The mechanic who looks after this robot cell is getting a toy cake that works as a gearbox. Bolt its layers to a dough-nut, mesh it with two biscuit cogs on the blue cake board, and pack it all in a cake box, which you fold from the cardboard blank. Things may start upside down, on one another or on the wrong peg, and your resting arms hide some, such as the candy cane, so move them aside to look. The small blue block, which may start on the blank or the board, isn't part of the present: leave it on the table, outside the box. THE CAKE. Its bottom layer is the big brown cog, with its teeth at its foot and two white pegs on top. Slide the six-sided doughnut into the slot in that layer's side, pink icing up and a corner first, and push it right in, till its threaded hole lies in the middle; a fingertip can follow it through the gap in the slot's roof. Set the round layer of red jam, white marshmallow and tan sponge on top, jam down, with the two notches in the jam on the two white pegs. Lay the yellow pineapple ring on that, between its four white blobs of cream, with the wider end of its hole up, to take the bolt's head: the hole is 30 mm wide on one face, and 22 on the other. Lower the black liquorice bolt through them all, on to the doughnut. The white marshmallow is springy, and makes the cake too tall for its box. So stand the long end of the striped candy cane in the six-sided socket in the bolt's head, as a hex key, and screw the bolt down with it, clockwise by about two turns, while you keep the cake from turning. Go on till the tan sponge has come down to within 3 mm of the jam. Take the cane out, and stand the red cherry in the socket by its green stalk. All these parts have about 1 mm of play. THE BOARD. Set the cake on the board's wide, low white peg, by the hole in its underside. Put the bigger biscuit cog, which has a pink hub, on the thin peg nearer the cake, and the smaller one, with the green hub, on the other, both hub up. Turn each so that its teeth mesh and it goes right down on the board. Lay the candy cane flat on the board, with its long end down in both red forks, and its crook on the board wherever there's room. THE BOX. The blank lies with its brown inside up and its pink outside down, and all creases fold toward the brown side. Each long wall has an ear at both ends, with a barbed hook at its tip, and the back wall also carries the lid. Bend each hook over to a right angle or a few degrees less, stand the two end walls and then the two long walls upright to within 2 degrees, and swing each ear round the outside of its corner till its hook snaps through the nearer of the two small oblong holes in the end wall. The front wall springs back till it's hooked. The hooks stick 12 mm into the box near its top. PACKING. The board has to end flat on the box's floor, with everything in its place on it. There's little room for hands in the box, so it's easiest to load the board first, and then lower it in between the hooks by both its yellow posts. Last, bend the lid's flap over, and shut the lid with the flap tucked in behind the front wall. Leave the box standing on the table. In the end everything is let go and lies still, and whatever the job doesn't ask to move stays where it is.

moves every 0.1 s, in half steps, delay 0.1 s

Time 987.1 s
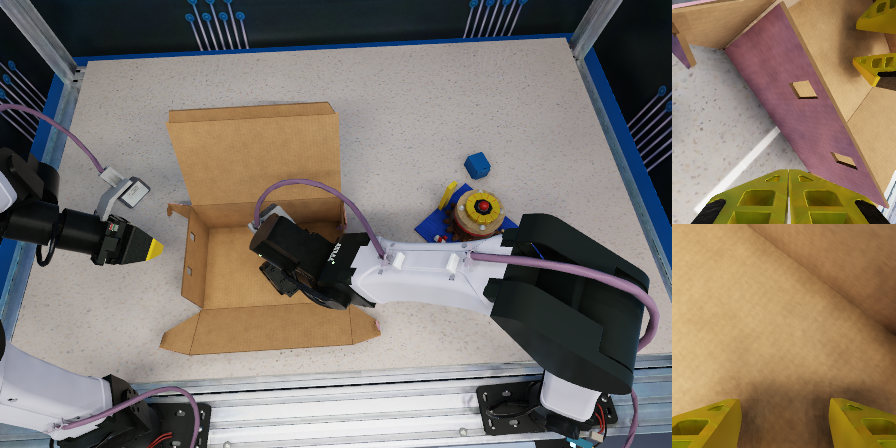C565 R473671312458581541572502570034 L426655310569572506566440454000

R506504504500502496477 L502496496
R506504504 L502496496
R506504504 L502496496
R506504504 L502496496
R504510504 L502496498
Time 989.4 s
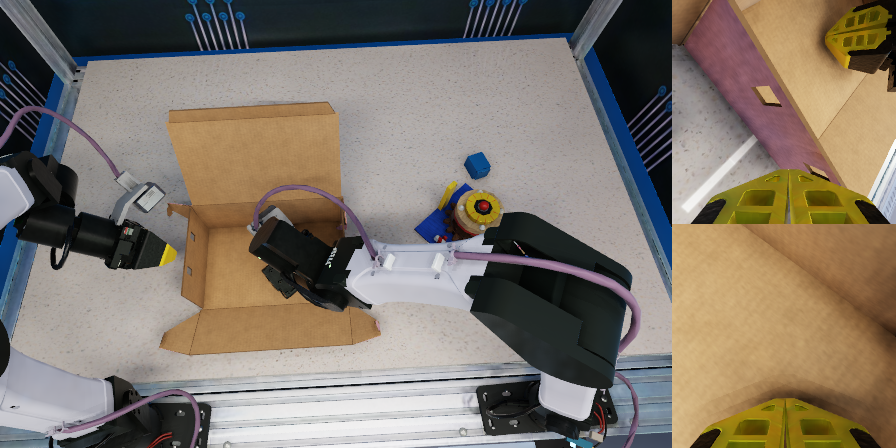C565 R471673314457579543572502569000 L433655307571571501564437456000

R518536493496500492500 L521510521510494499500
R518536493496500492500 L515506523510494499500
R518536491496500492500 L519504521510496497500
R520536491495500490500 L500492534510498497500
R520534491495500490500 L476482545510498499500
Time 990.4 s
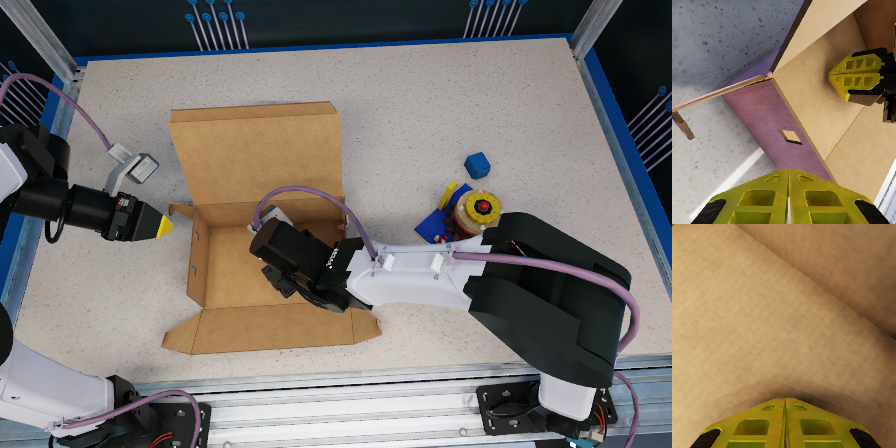C565 R471673314456578544572502569000 L430649318570571507566440455000

R521534489493500488500 L477504555
R521534489493500488500 L481512561
R521536489493500488500 L485516565
R521534489493500488500 L487518567
R521534489493500488500 L491518567
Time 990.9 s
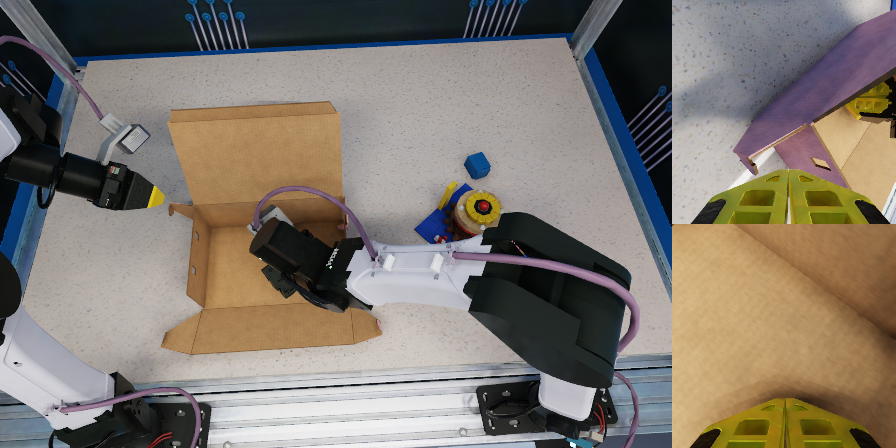C565 R471673314456578544572502569000 L426647330570571507566440454000

R521534489493500488500 L498530546
R521536489493500488500 L503544526
R521536489493500488500 L507556512
R521534489493500488500 L507564512
R521534489493500488500 L504568504
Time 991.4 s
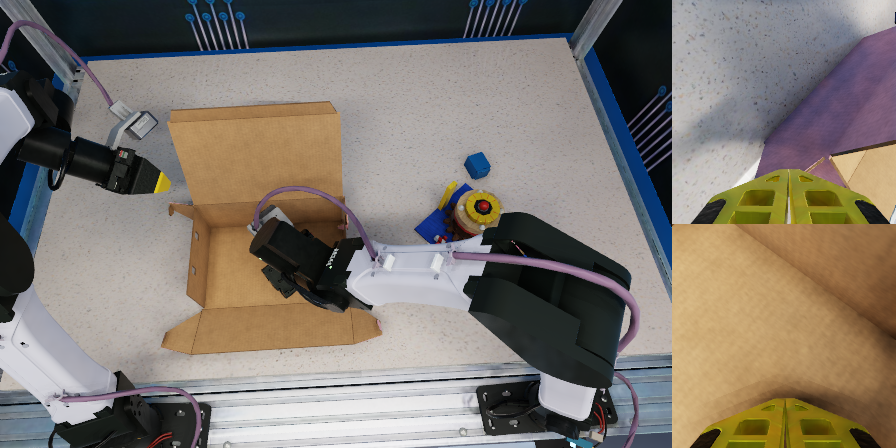C565 R471673314456578544572502569000 L427649335570571505565439454000

R521536489493500488500 L504564498
R521536489493500488500 L501550482
R521536489493500488500 L499534472508498504500
R521536489493500488500 L496518464510500505500
R521534489493500488500 L492506460512500505500
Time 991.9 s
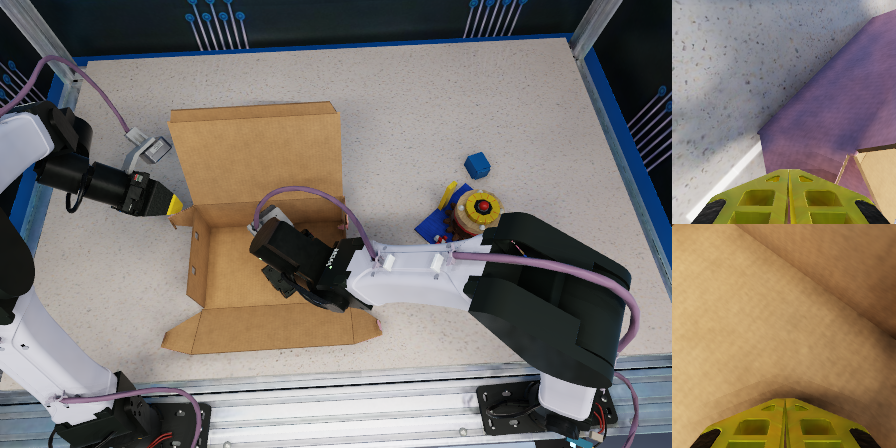C565 R471673314456578544572502569000 L430657329572570501564435458000

R521534489493500488500 L492506458512500505500
R521536489493500488500 L490510452512500505500
R521534489493500488500 L490512452512502505500
R521534489493500488500 L490510454512504507500
R521536489493500488500 L480508463514504507500
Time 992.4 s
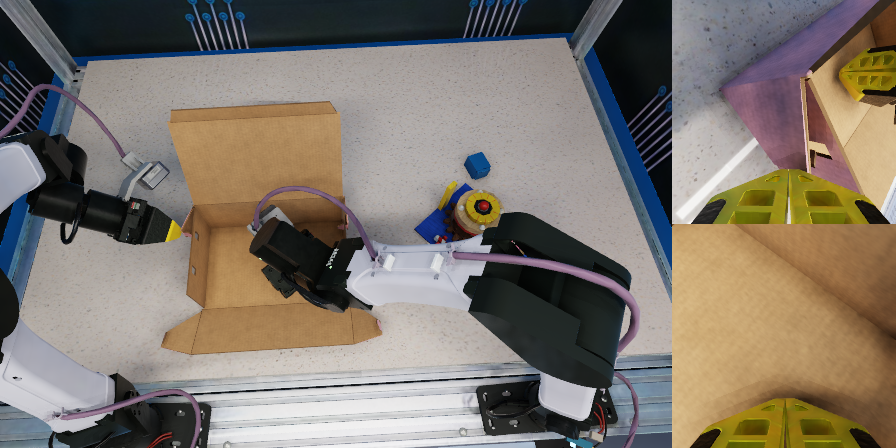C565 R471673314456578544572502569000 L432657317572569502564435460000

R521536489493500488500 L472506467512504507500
R521534489493500488500 L471484485514498509500
R521534489493500488500 L480462495515492511500
R521536489493500488500 L492452500515484513500
R519534489493500488500 L498452504513474513500
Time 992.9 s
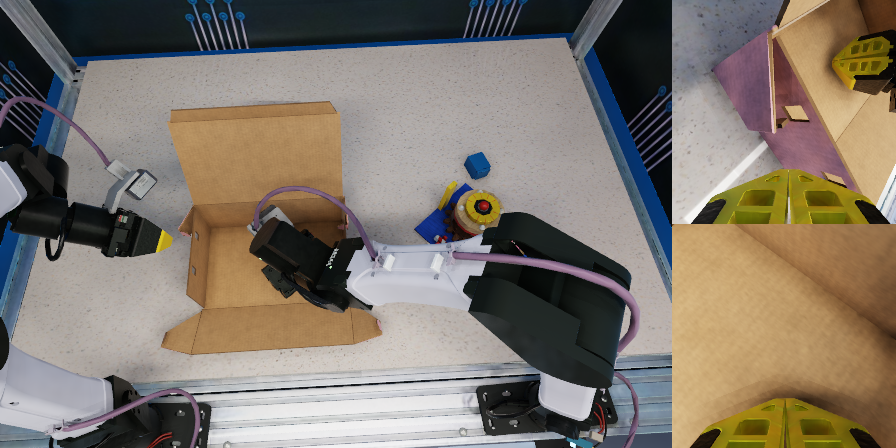C565 R471673314456578544572502569000 L430652313570570510567440456000

R521534489493500488500 L500474508513458515500
R521534489493500488500 L499492520517446517500
R521536489493500488500 L496502534523438521500
R521536489493500488500 L489502553529432525500
R521534489493500488500 L481500563533428526500
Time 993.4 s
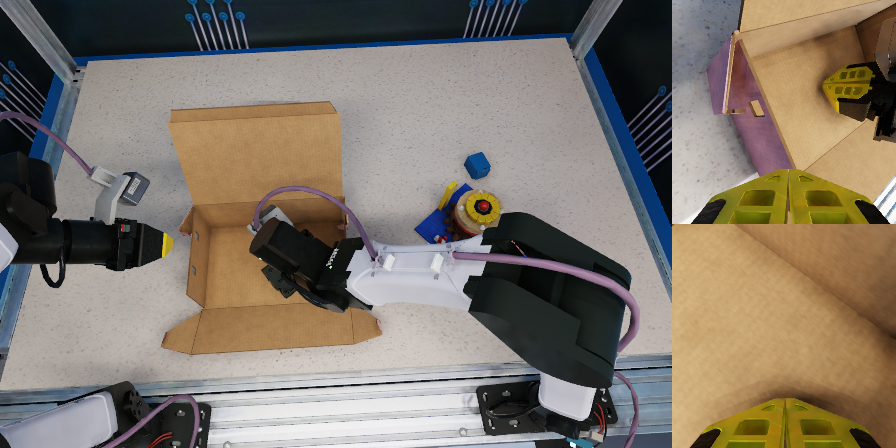C565 R471673314456578544572502569000 L434646309560573531579447471000

R521534489493500488500 L476494571535424528500
R519534489493500488500 L472486578539420528500
R521536489493500488500 L468478580541416528500
R521536489493500488500 L460476576537430520500
R521536489493500488500 L454470570533446514500
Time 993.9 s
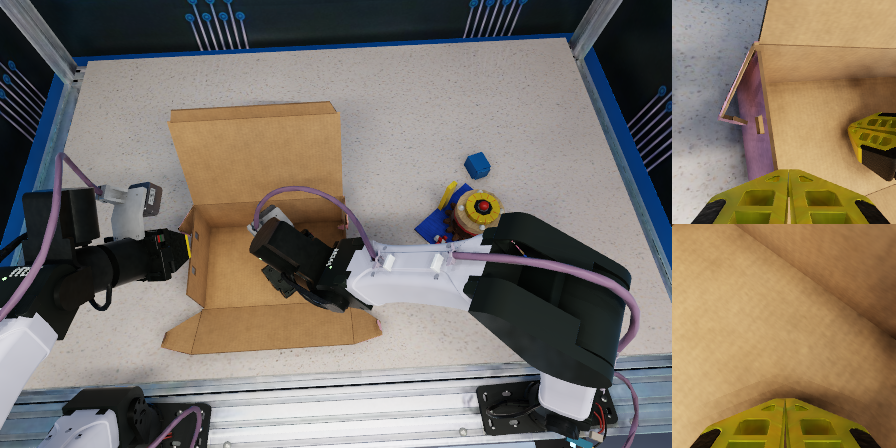C565 R471673314456578544572502569000 L438648310538576553591460491000

R519534489493500488500 L451470565529460511500
R519534489493500488500 L461472554527472511500
R521536489493500488500 L468474548524480509500
R521536489493500488500 L472474543522484509500
R521534489493500488500 L474472543522486509500
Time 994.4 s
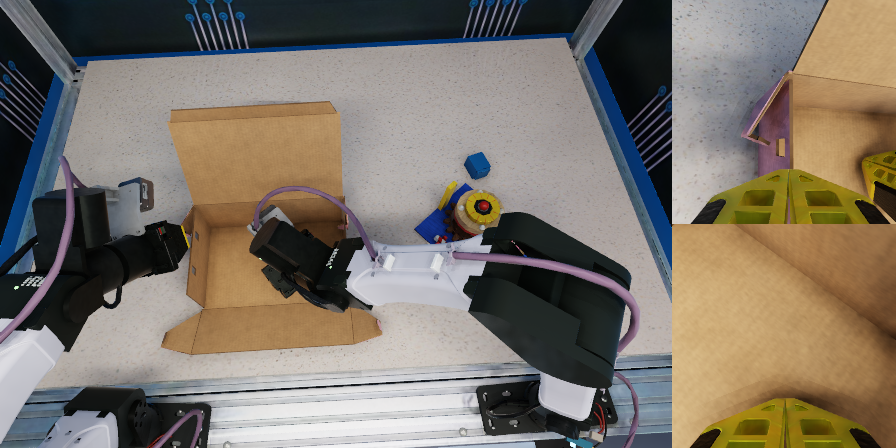C565 R471673314456578544572502569000 L436648313525575561593463506000

R521536489493500488500 L476474543522488509500
R521536489493500488500 L476472543522488509500
R521536489493500488500 L476472543522488509500
R521534489493500488500 L476472543522488509500
R521536489493500488500 L476472543522488509500
R521536489493500488500 L476472543522490509500
R521534489493500488500 L480474539522490509500
R521534489493500488500 L486476535520494507500
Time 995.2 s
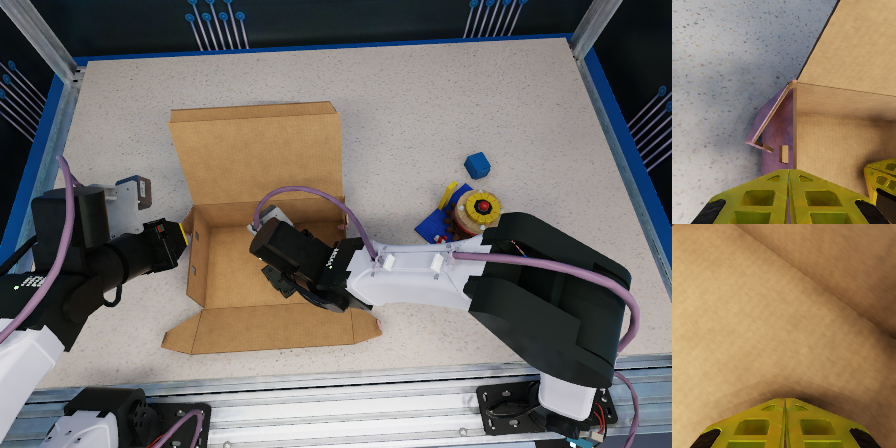C565 R471673314456578544572502569000 L435648314523574563593464507000

R521536489493500488500 L488480531518494505500
R521534489493500488500 L489480529516496503500
R521534489493500488500 L489482527514496503500
R521536489493500488500 L491482526514496503500
R521536489493500488500 L489482527514496503500
R521534489493500488500 L489482527514496503500
R521534489493500488500 L489482527514496503500
R521534489493500488500 L489484527514496503500
R521536489493500488500 L489482527514496503500
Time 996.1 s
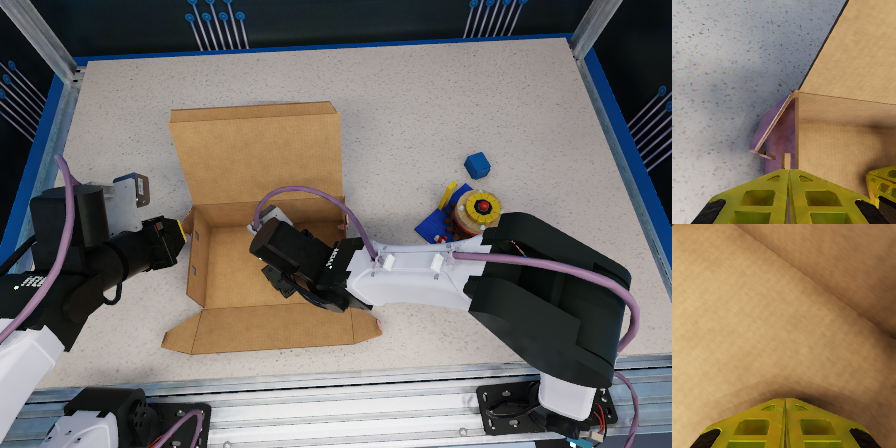C565 R471673314456578544572502569000 L434647315522573565593465508000

R521536489493500488500 L491484524514496503500
R521534489493500488500 L491486522512496503500
R521536489493500488500 L491488520512496503500
R521534489493500488500 L493488520510496503500
R521536489493500488500 L491484526514496503500
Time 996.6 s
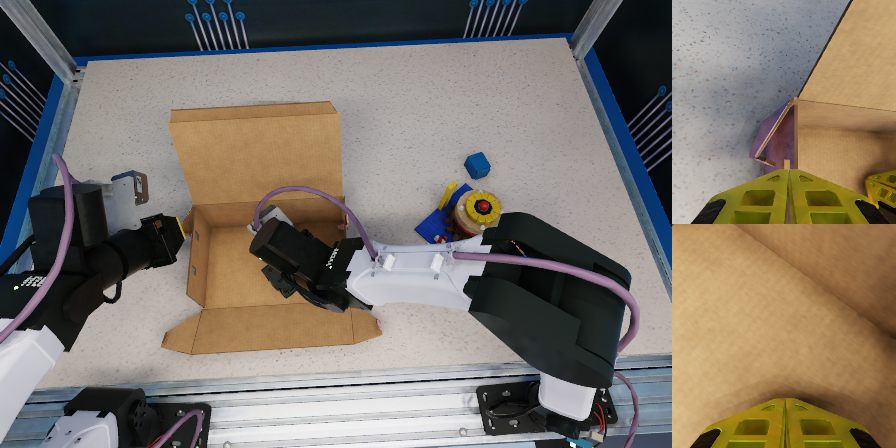C565 R471673314456578544572502569000 L434646316522572566593465507000

R521534489493500488500 L490480533518496505500
R521536489493500488500 L490480531516496505500
R521534489493500488500 L491484526514496503500
R521534489493500488500 L495492516508498502500
R521534489493500488500 L496498508504498502500
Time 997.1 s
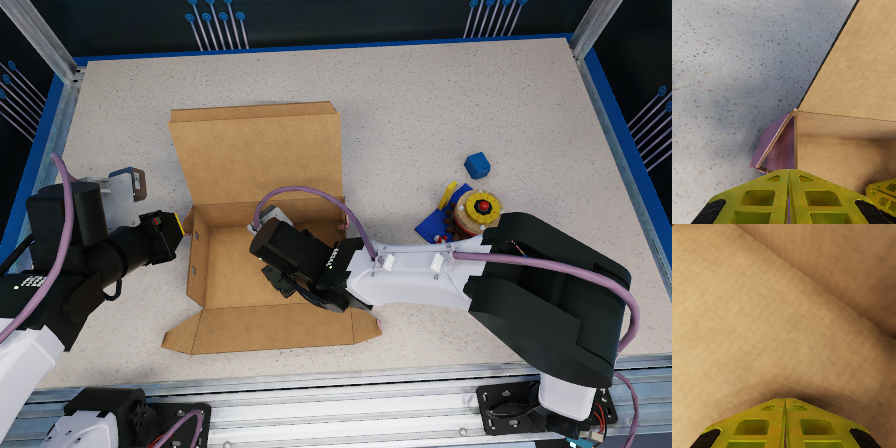C565 R471673314456578544572502569000 L434645318520570568594466507000

R521534489493500488500 L496498508
R521534489493500488500 L496498508
R521536489493500488500 L496498508
R521534489493500488500 L496498508
R521534489493500488500 L496498508
R521534489493500488500 L496498508
R521534489493500488500 L496498508
R521536489493500488500 L496498508
R521536489493500488500 L496498508
R521534489493500488500 L498496508
R521534489493500488500 L498496508
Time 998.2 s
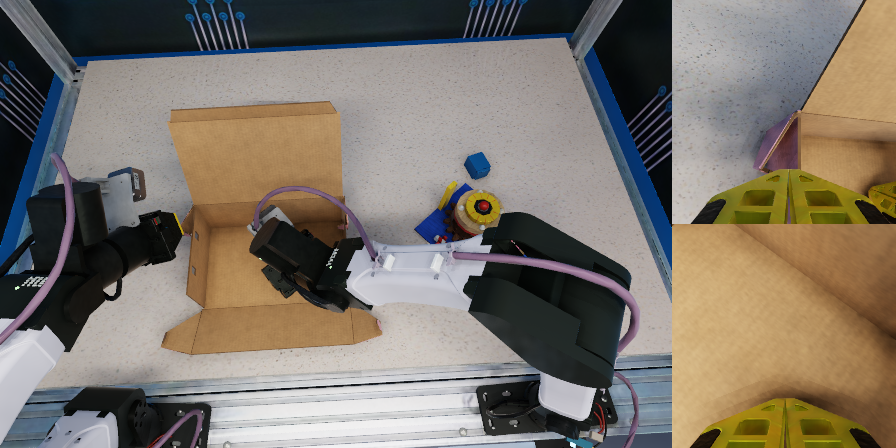C565 R471673314456578544572502569000 L433645318519570569594466508000

R521534489493500488500 L500496506
R521536489493500488500 L500496506
R519534489493500488500 L500496504
R521534489493500488500 L500496504
R521534489493500488500 L500496504
R521536489493500488500 L500496504
R521536489493500488500 L500496504
R521534489493500488500 L500496504
R521534489493500488500 L502496504
R521536489493500488500 L500496504
R521536489493500488500 L500496506
R521534489493500488500 L500496504
R521534489493500488500 L502496504
R521536489493500488500 L500496504
R521536489493500488500 L501498518502502500540
R521534489493500488500 L502500532502502500540
R521534489493500488500 L502506542504502500531
R521534489493500488500 L502502546508502500507
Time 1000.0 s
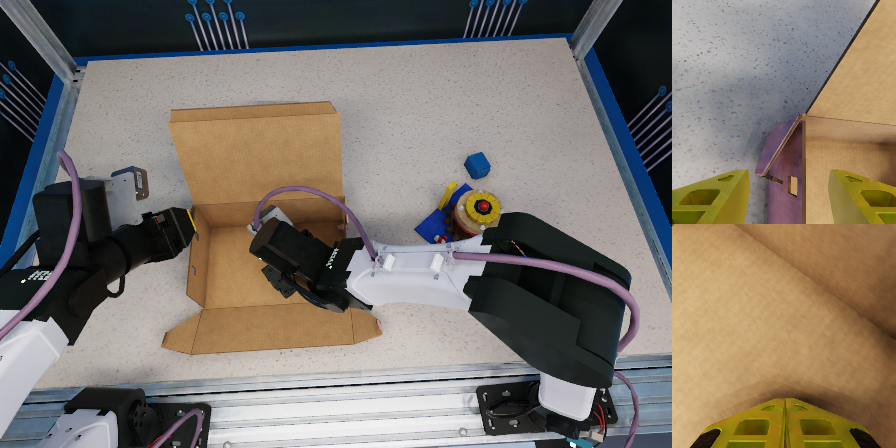C565 R471673314456578544572502569000 L433648319519572567594467509041

R521536489493500488500 L502488544512502499500
R521536489493500488500 L502492534512502499500
R521536489493500488500 L501496524510502499500
R521534489493500488500 L501498518510502499500
R521536489493500488500 L501504512506502500500
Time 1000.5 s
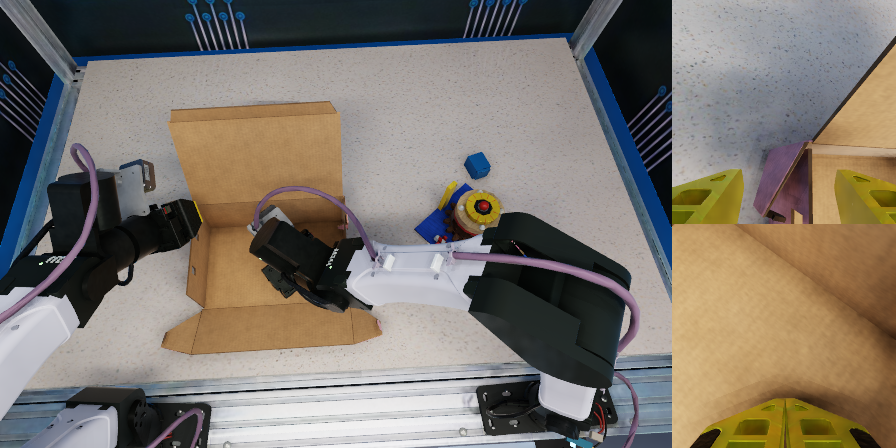C565 R471673314456578544572502569000 L433650324519571568594467509045

R521536489493500488500 L500510508
R521534489493500488500 L500510508
R521534489493500488500 L500512508
R521536489493500488500 L500510508
R521534489493500488500 L500504508
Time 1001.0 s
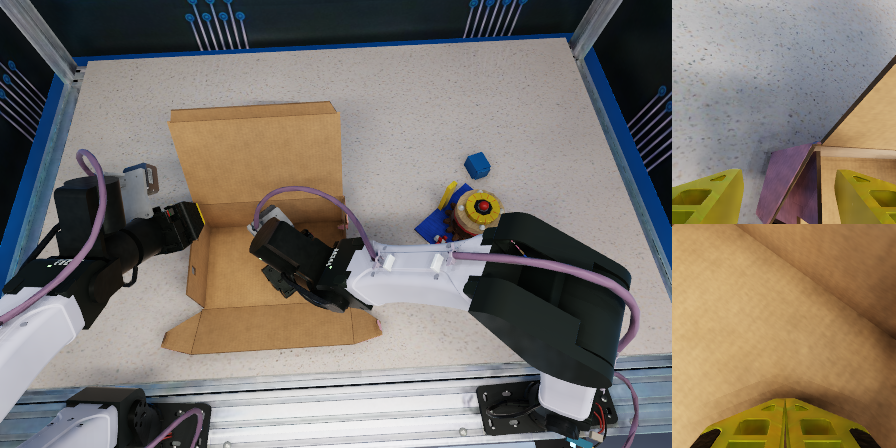C565 R471673314456578544572502569000 L433653324519571568594467509045

R521534489493500488500 L500498508
R521536489493500488500 L500494508
R521536489493500488500 L500496506
R521534489493500488500 L500496506
R521534489493500488500 L500496506
R521536489493500488500 L500498506
R521534489493500488500 L500496506
R521536489493500488500 L500498506
R521534489493500488500 L500498504
R521534489493500488500 L500498504
R521534489493500488500 L500498504
R521536489493500488500 L500498504
R521534489493500488500 L500498504
R521534489493500488500 L500498504
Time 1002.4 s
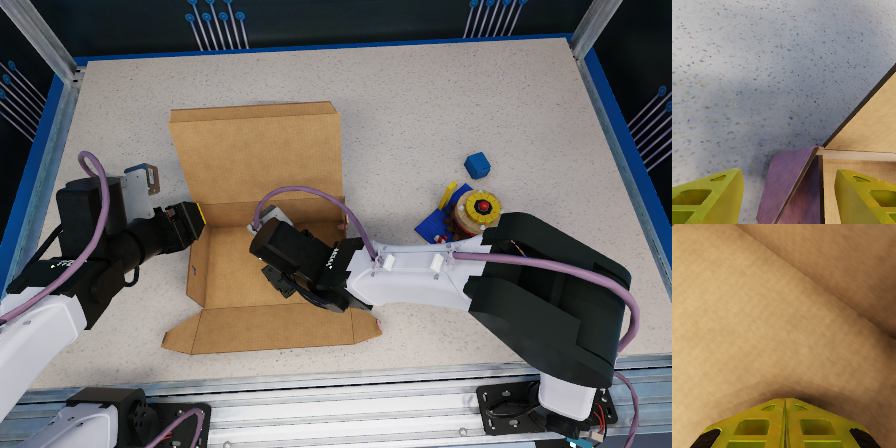C565 R471673314456578544572502569000 L433653325519570569594466508045

R521534489493500488500
R521536489493500488500
R521534489493500488500
R521536489493500488500
R521536489493500488500 L512500501
R521536489493500488500 L520500501
R521536489493500488500 L524500501
R521534489493500488500 L524500499
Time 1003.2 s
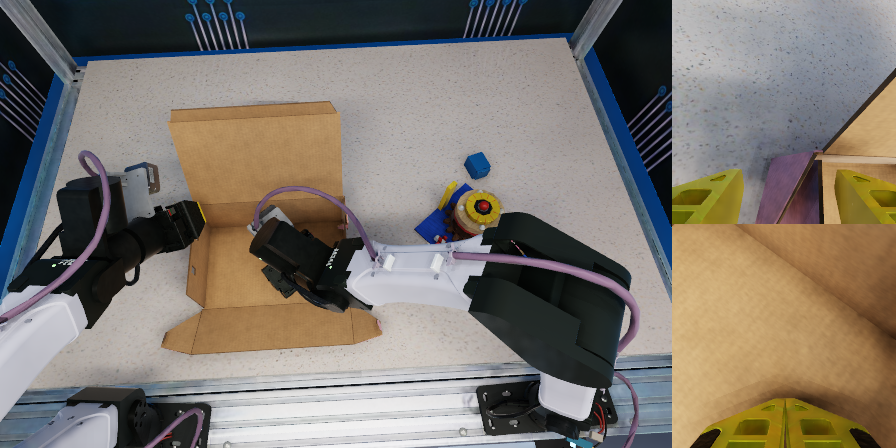C565 R471673314456578544572502569000 L434653325520569569594466507045

R521534489493500488500 L520502499
R521534489493500488500 L512502497
R521534489493500488500 L510504497
R521534489493500488500 L514504495
R521534489493500488500 L514504495
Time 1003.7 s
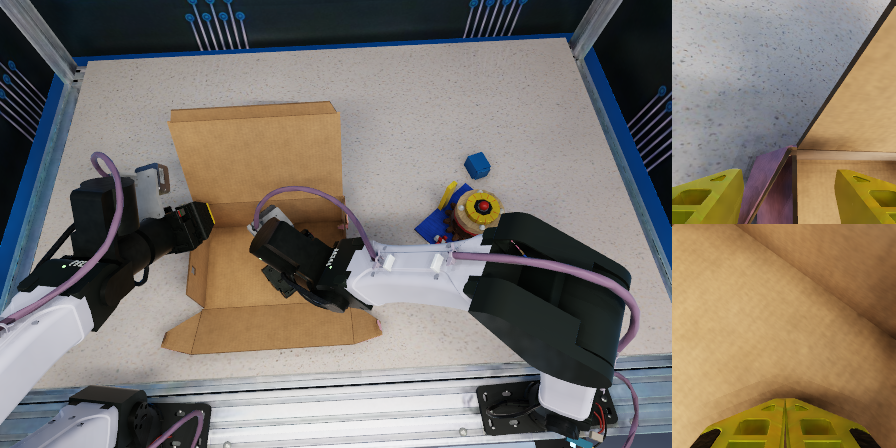C565 R471673314456578544572502569000 L437654325520569569594467506045

R521534489493500488500 L510502495
R521536489493500488500 L506500498
R521534489493500488500 L506500498
R521534489493500488500 L506500498
R521534489493500488500 L506500498
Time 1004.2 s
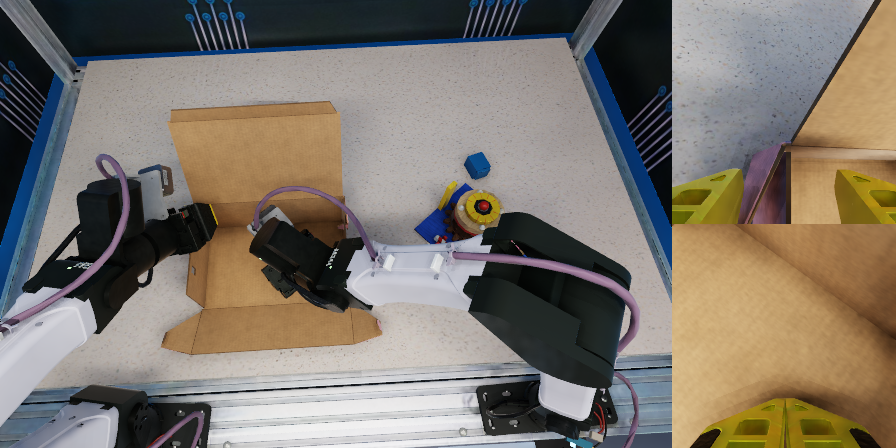C565 R471673314456578544572502569000 L438654325519569569594467507045

R521536489493500488500 L506500498
R521534489493500488500 L506500498
R521536489493500488500 L504500498
R521536489493500488500
R521534489493500488500
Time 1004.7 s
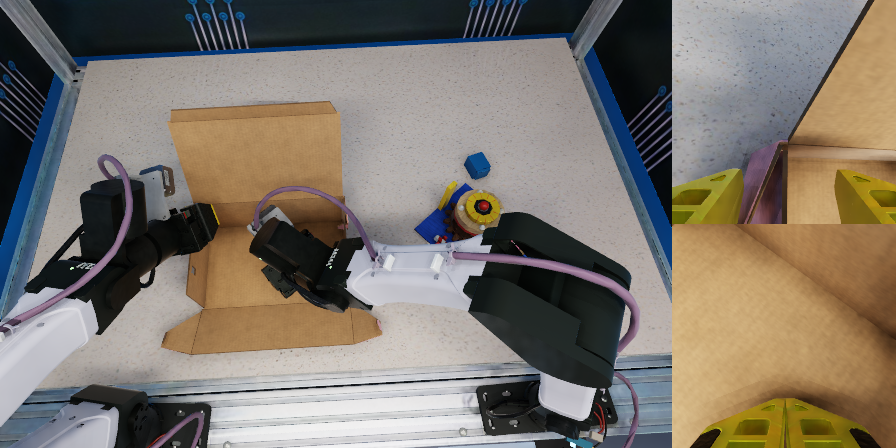C565 R471673314456578544572502569000 L438654325519569570594467508045

R521534489493500488500
R521536489493500488500 L496502498500500500460
R521536489493500488500 L490506501502500500460
R521534489493500488500 L490504503502500500476
R521536487491500488500 L494502504502502496492
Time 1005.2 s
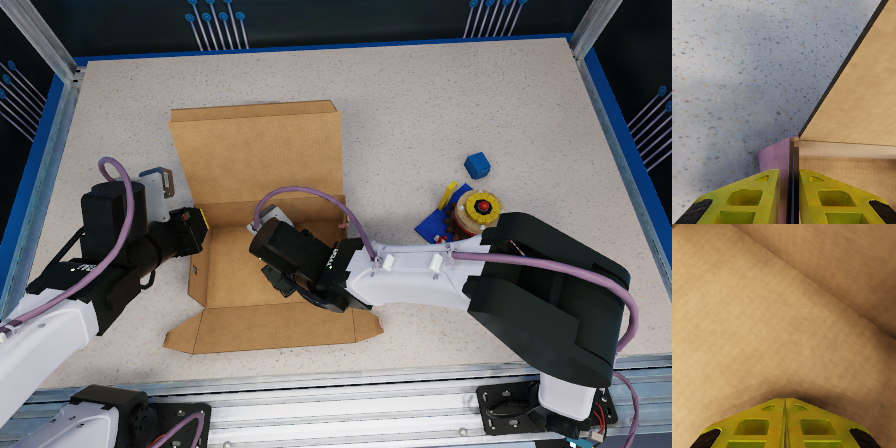C565 R470673314456578545572502569000 L437655324517570569594468509009

R521536487491500488500 L496502502502504496492
R521534487491500488500 L496502502502504496492
R521536487491500488500 L496502502
R521536487491498488500 L496502502
R521534487491498488500 L496502502
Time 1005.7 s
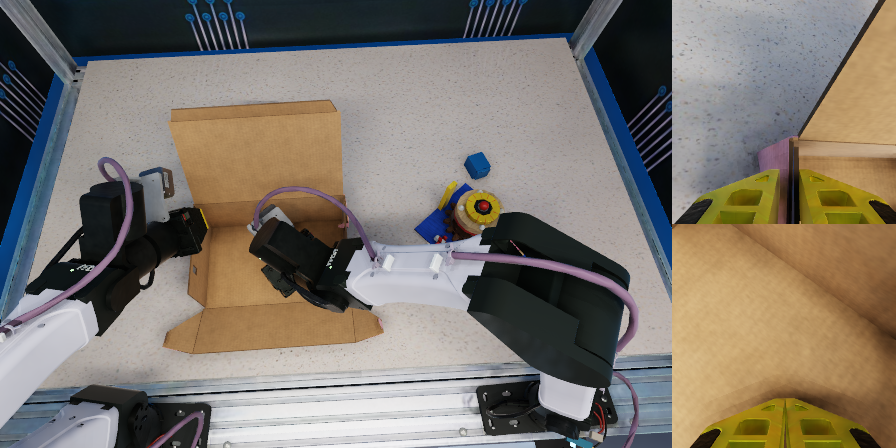C565 R470673314456578545572502569000 L437655324518569570594468507009

R521534487491500488500 L496502502
R521536485491498488500 L496502502
R521536485491498488500 L496502502
R521536487491500488500
R521536487491498488500 L496502502
R521534487491500488500 L496502502
R521534487491498488500 L498502502
R521520485491498488516 L496502502500500496540
R521506487491498488516 L496502502500500496540
R523492487491500488512 L498474492500500496540
R521476487493500488500 L499446482500500498523
R521448487493500488500 L500432464488498497516
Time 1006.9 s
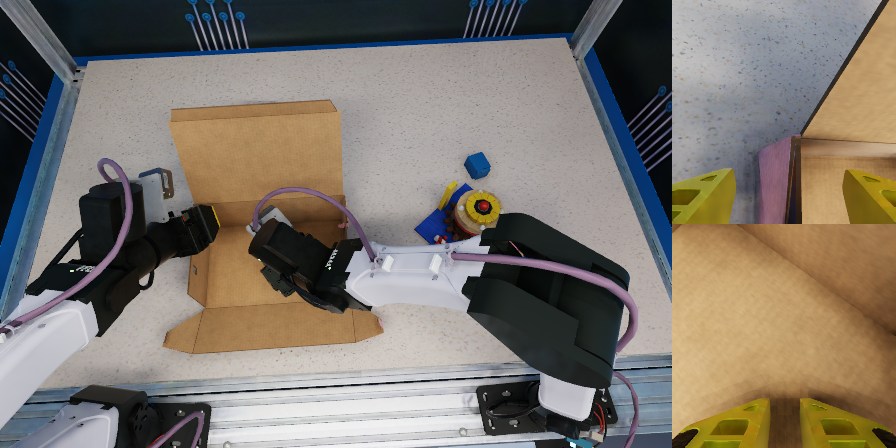C565 R470673314455578544572502569015 L437655324518569570594468507053

R521420489494500490500 L502422452474496495506
R518394491496500496500 L502444430444488495500
R508370496 L503474404416482494500
R499360490504498508500 L502504382396476497500
R501360482506498506500 L495526366384472500500
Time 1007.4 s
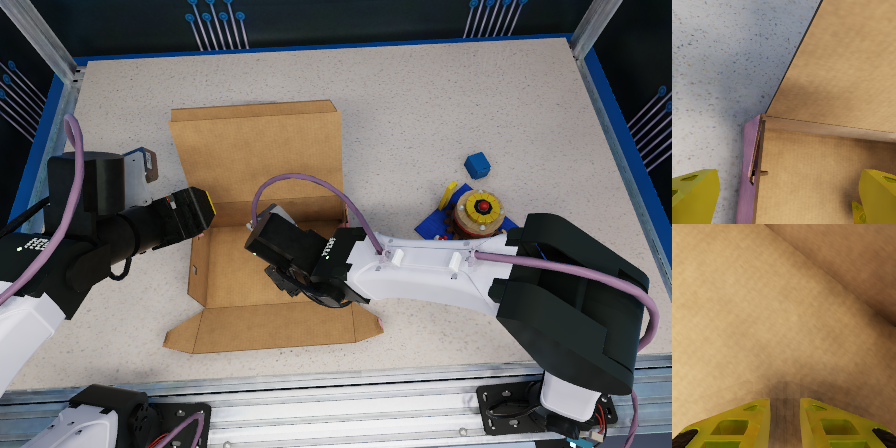C565 R475668312465585540572497569015 L439640319519580558592465518069

R521386447519488479500 L493534356380468508500
R538408416530478452500 L491528354380466512500
R555434391539470432500 L492520372401472513500
R570452388542468422500 L488512388421476512500
R581470402554466427500 L489504410446484509500
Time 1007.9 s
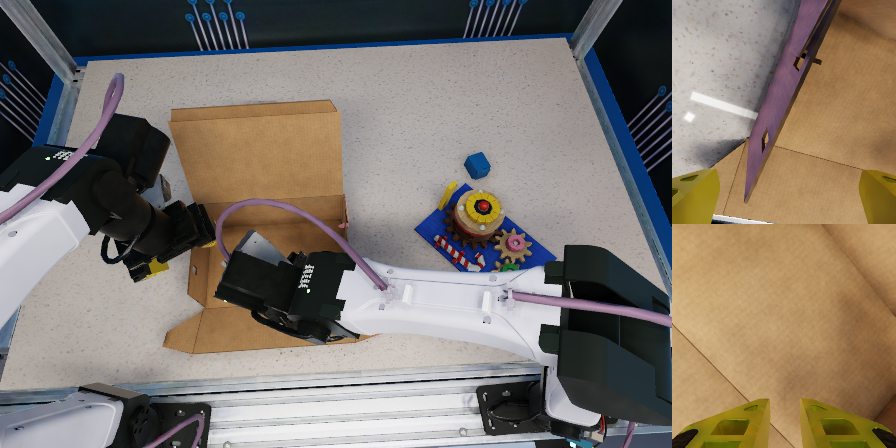C565 R477658299476587544561478576015 L441646305512599508588486546069

R584488414565462433500 L493498434464490504500
R582508422571458434500 L494500452476494501500
R580520426575456436500 L494506458478496501500
R562512453565464449500 L494506460480498501500
R547500476554472465500 L496502462480498501500
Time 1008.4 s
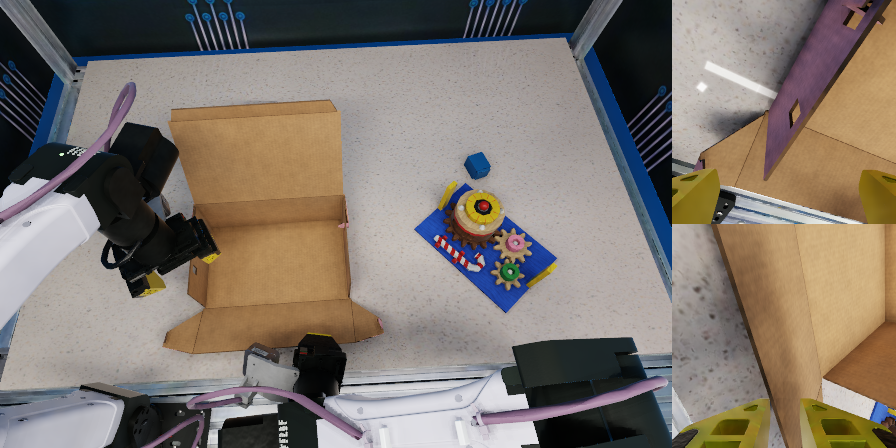C565 R490664273494571570511431572015 L440649298509599494585496553069

R528484505537488484500 L496500464482498501500
R519478521524496495500 L496498466482498501500
R509480528516500499500 L496498466482500501500
R508484530512502501500 L496498466482500499500
R501484524508502504500 L496498466482500499500
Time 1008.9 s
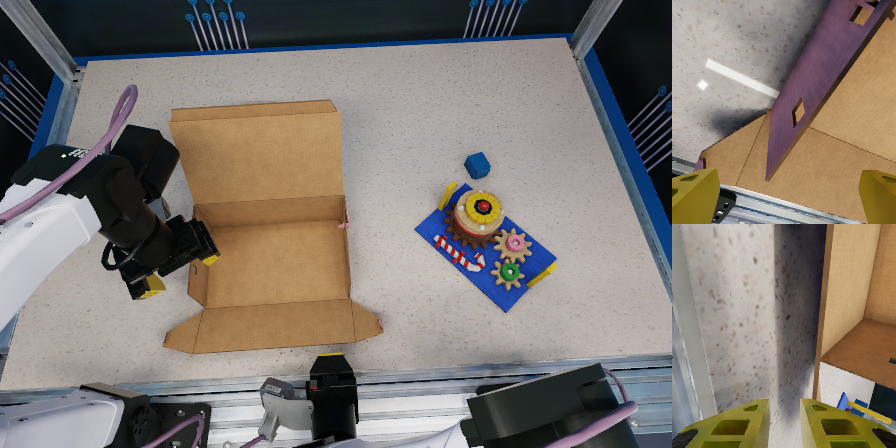C565 R494667270495560580495420560015 L440649298508599494585496553069

R499482520508502504500 L496498466482500501500
R499480516506500504500 L496498466482500501500
R499480514506500504500 L496498466482500501500
R501480514506500504500 L496498466482500499500
R499478514506502504500 L496498466482500499500
